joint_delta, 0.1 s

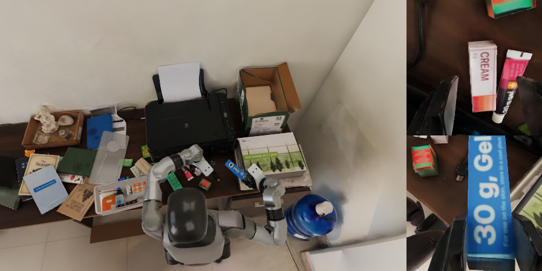R joints 9 -55 -41 -33 21 61 72, 212 -242 149, 52 48 -71, 68 -74 -1, 31. L joints -101 17 -96 35 -16 5 -74, 306 -27 78, -1 0 -100, -63 77 0, 47. Camera -158 -34 1131, 52 -3 -85, -6 -100 0

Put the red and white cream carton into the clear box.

R500500500500500500500469 L506493497511501504505494
